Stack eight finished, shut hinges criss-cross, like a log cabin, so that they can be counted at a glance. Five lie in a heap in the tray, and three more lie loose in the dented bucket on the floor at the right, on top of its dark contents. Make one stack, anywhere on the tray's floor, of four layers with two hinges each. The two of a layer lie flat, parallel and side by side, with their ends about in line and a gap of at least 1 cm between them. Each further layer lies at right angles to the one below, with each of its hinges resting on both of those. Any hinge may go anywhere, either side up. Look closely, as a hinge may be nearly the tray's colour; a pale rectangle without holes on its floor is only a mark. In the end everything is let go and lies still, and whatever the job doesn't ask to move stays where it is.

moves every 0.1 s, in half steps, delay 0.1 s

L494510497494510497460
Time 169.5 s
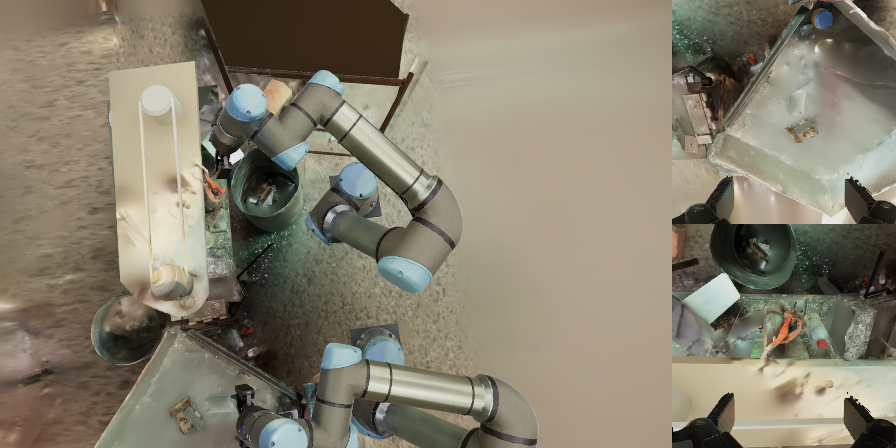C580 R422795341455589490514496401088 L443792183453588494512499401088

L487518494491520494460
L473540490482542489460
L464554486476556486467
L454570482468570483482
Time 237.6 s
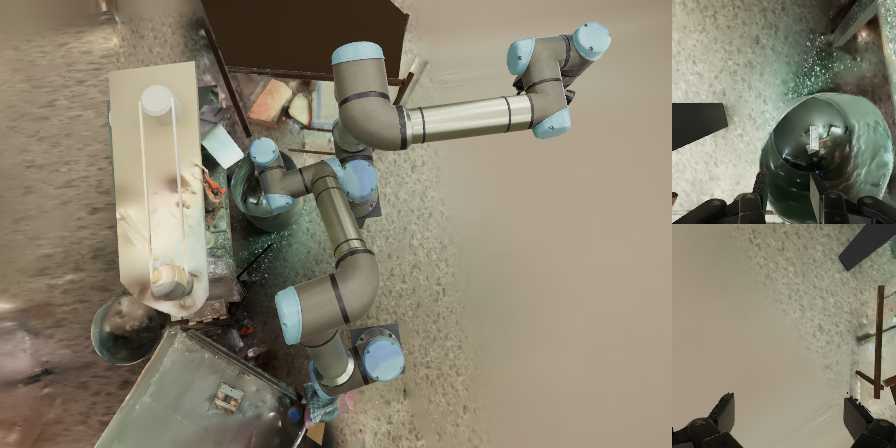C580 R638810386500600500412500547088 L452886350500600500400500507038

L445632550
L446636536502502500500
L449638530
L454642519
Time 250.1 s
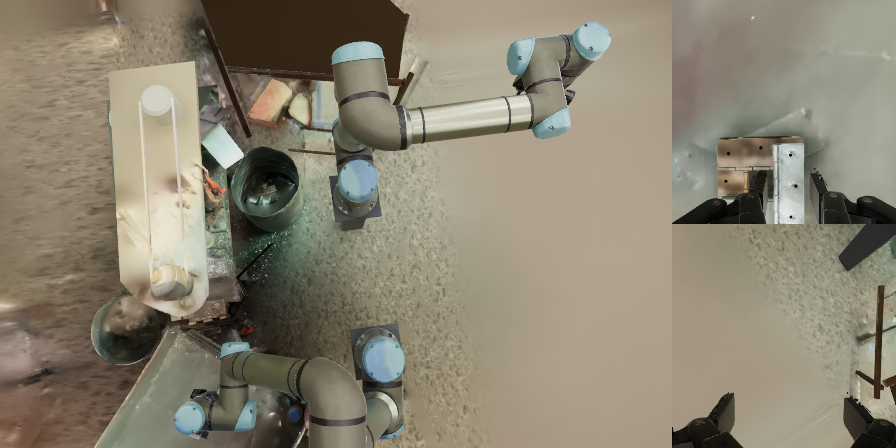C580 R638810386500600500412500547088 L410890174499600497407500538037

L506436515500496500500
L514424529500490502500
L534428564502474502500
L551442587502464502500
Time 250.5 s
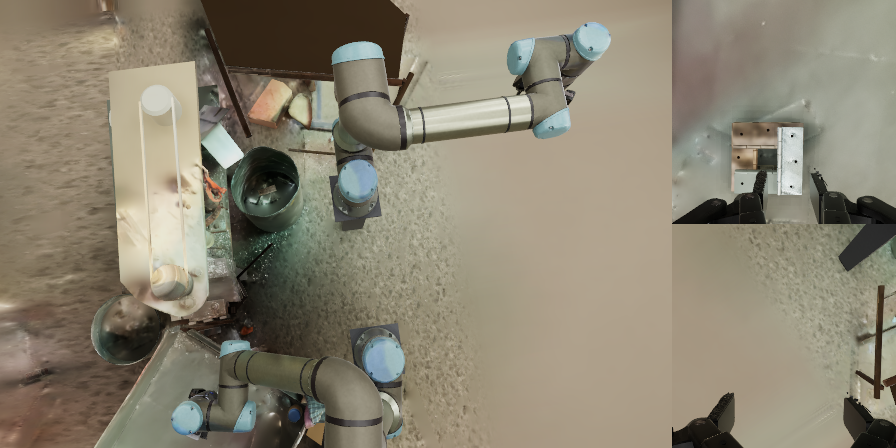C580 R638810386500600500412500547088 L413878179498600497405499532037

L563454610502456500500
L567454612502454500500
L566456616502452500500
L564456616502452500500
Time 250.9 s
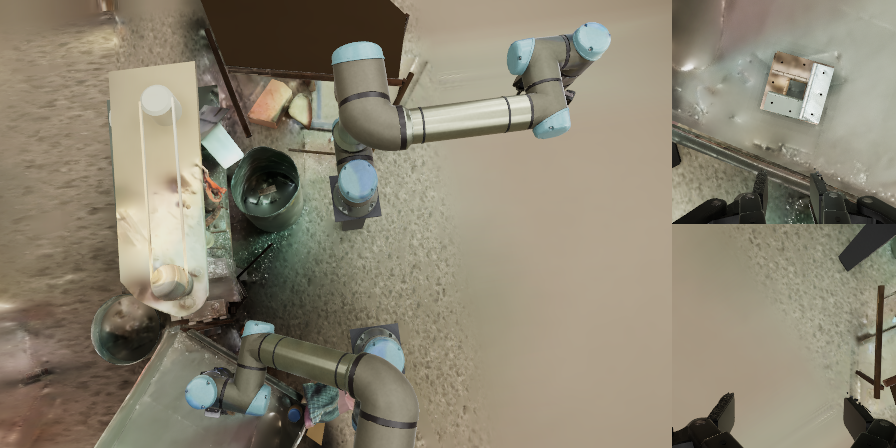C580 R638810386500600500412500547088 L425869199499600498400499503037

L562456615502454498500
L562456615502452498500
L558456617502452500500
L555456620502450500500
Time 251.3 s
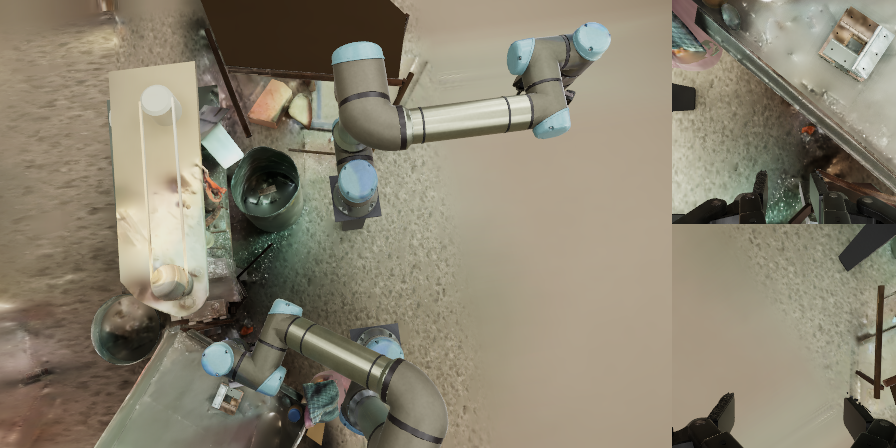C580 R638810386500600500412500547088 L436861220500600499404500473037

L553458620502450500500
L551458622502450500500
L545458623502450500500
L541456624500448500500
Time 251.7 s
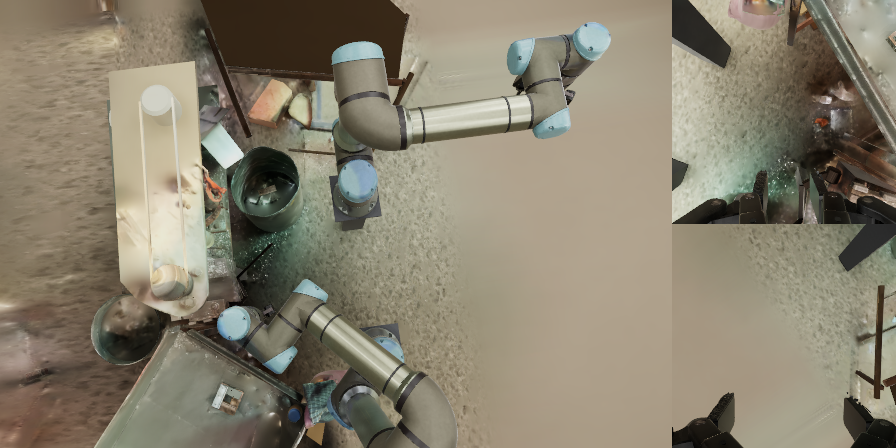C580 R638810386500600500412500547088 L445854242500600500417500444037

L536460625500446500500
L532462627500446500500
L528472628500448500500
L525476632500448500500
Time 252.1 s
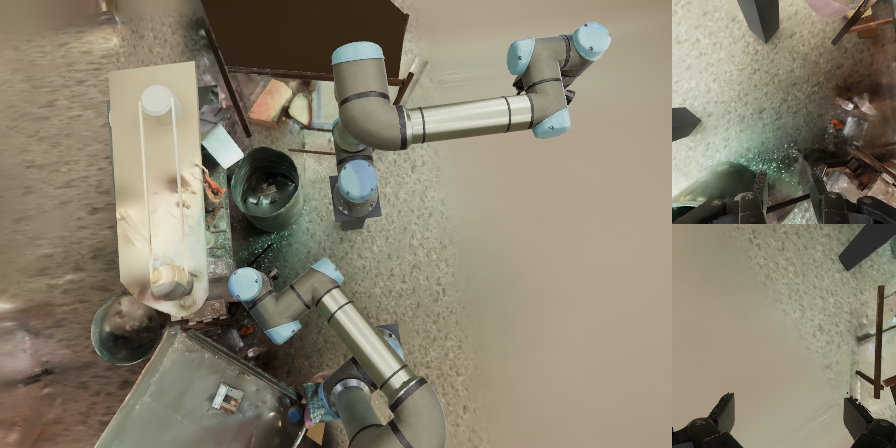C580 R638810386500600500412500547088 L452847265500600500441500419037

L523490633500448500500
L519498633500446500500
L516512636500448500500
L514518638500450500500
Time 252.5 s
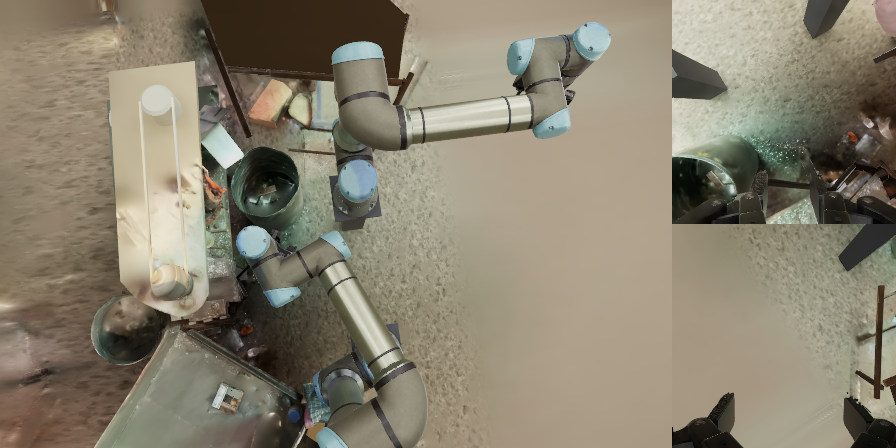C580 R638810386500600500412500547088 L455847289501600500471500404037

L510532635500452502500
L509538633500454502500
L503552630500456500500
L499558630500458500500
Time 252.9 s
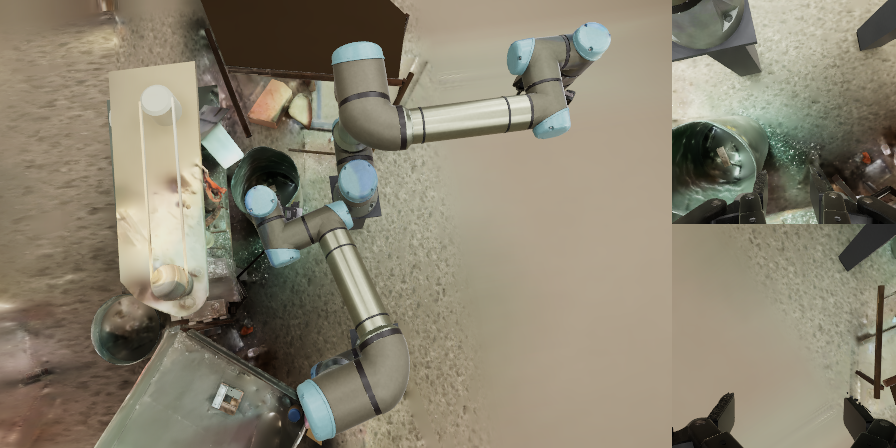C580 R638810386500600500412500547088 L457853314500600500500500400037

L490576624500462500500
L485584617500466500500
L473602605500472500500
L468610596500474500500
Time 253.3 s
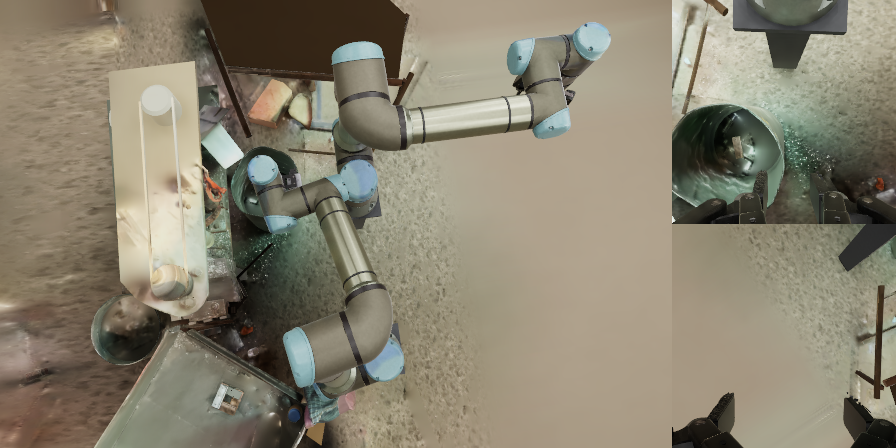C580 R638810386500600500412500547088 L454868335500600500523500403037

L460622583500482500500
L454626572500486500500
L446632558500492500500
L445634550
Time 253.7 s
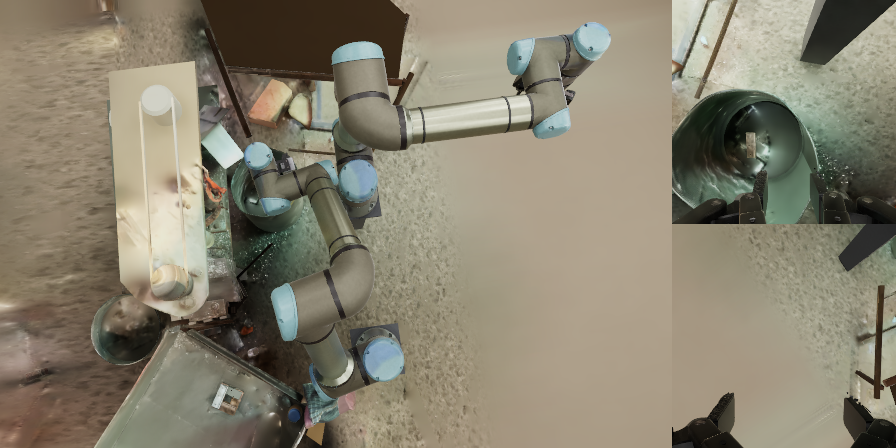C580 R638810386500600500412500547088 L446891349501600500532499405037

L449638542
L451642539
L460644534
L466648535498500498500
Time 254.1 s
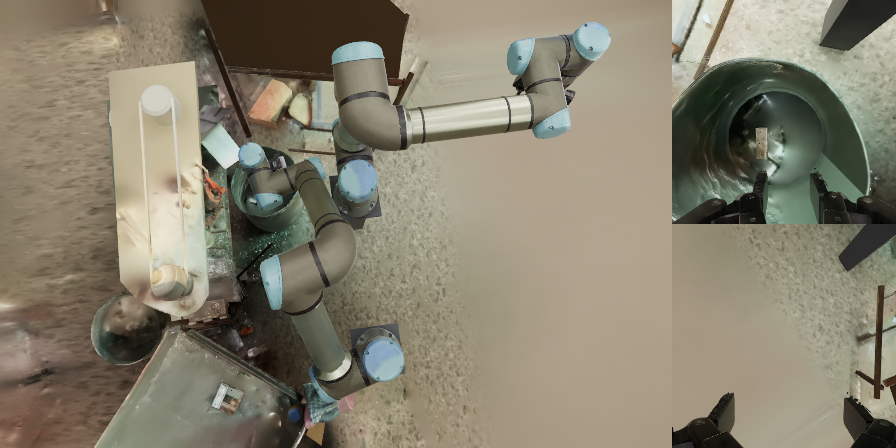C580 R638810386500600500412500547088 L437917356500600500533499405037

L476648533496500497500
L481650531494500497500
L489652529
L491652529494500497500
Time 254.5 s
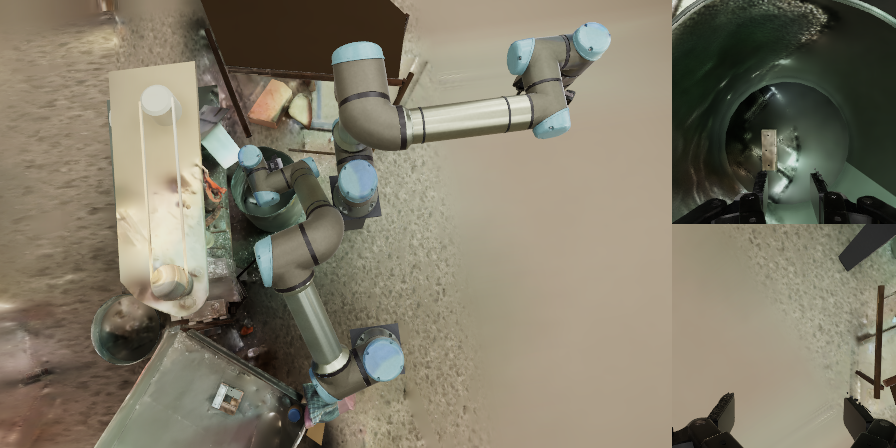C580 R638810386500600500412500547088 L434944362502600497532496405037

L496644528
L498634526495500495500
L501602518
L502574514
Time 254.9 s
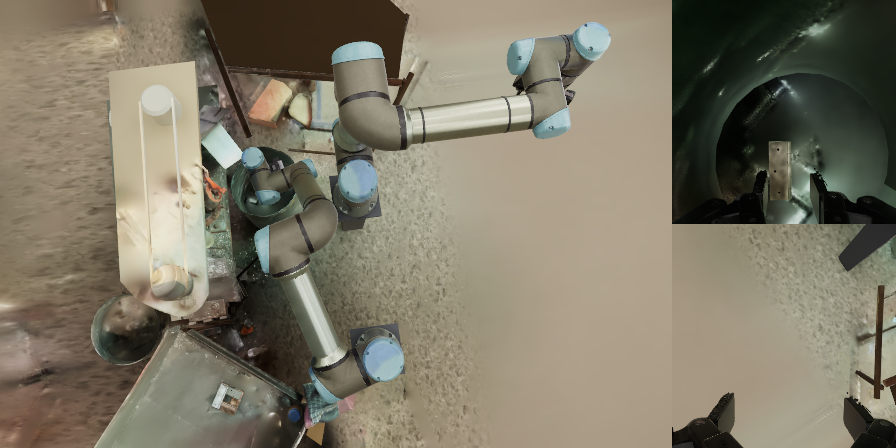C580 R638810386500600500412500547088 L433968366504600494532493406037

L501536506
L501516504
hold
hold
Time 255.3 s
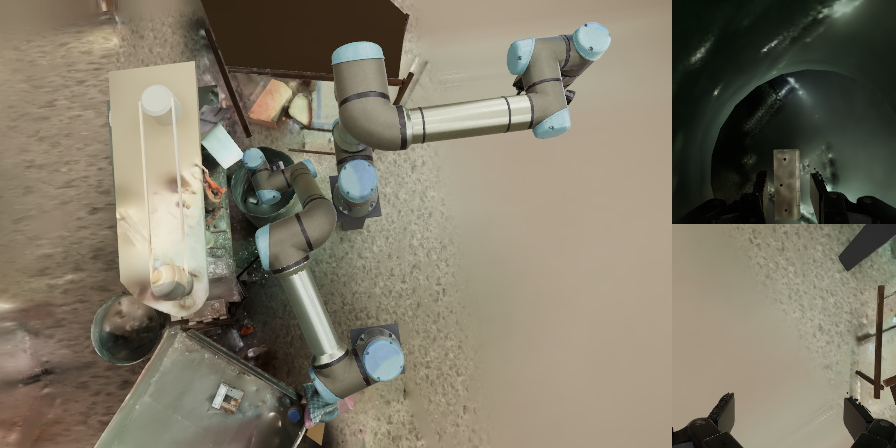C580 R638810386500600500412500547088 L433972367504600494532493406037

L498514500498500502500
L496528497497500504500
L495546495499498506500
L497554495499498506500
L498546498
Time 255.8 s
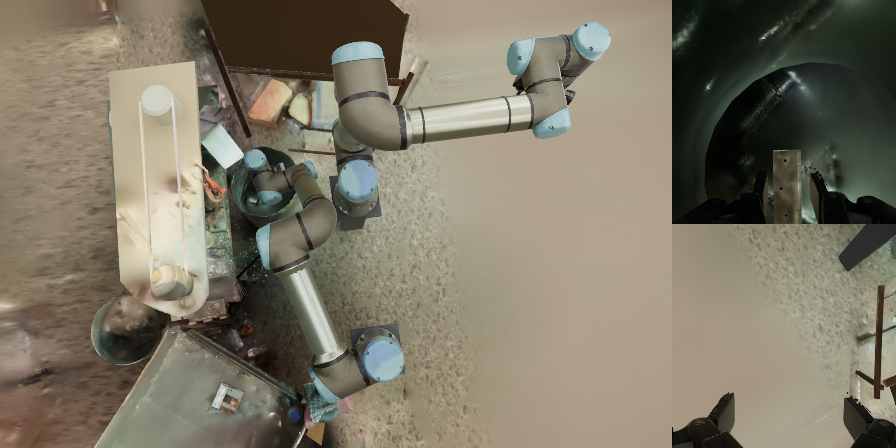C580 R638810386500600500412500547088 L432979366502600493533493406037

L500532498
L500518498
L500514500
L500508500
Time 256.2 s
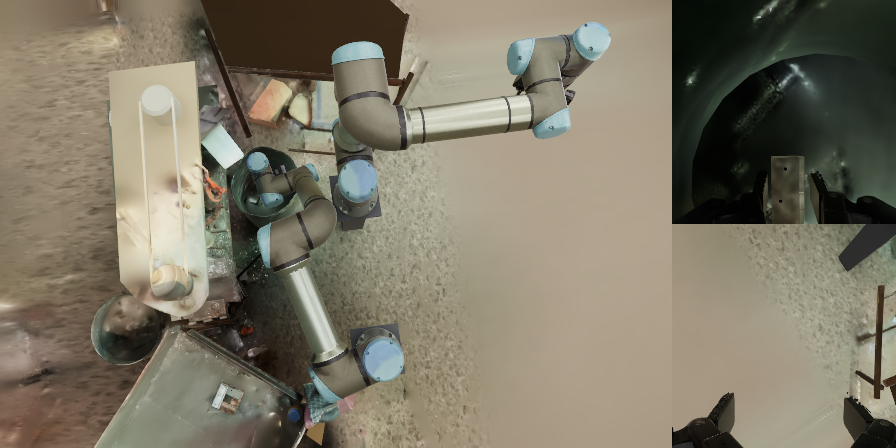C580 R638810386500600500412500547088 L432984366501600493533493406037

L500504500
hold
hold
L500500500500500500463
